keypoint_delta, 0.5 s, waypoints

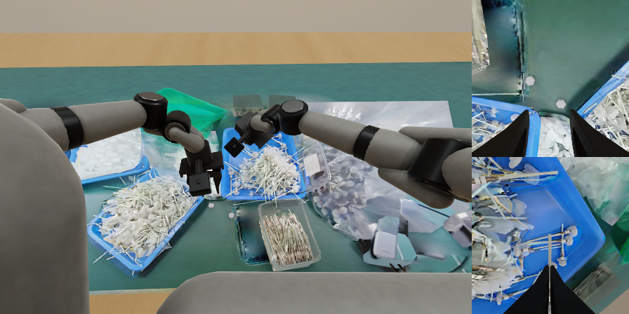R 37 500 559, -21 89 40, -70 -43 57, 1. L -66 487 354, 17 96 -23, -98 14 -14, 36. Base. Camera 621, 0 72 70, 100 0 0

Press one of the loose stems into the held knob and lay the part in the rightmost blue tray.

R493522543498503492511507492 L532529488463505549473515524 B500500500
